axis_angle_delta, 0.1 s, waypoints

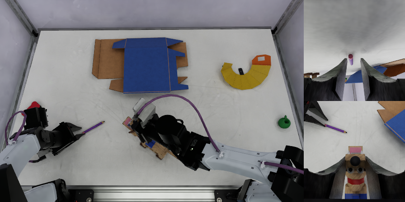R 234 62 144, 55 77 -32, 81 -59 -1, 32. L 237 286 18, 30 -23 -93, 84 53 14, 25. Camera -25 -3 869, 42 1 -91, 0 -100 -1

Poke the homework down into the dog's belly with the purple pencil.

right position: 0.0 -0.1 0.0; rotation: -0.40 -0.32 -0.86 0.5; gripper: 2.6
left position: -0.3 -0.2 -1.0; rotation: -0.09 0.11 -0.99 1.6; gripper: 2.4
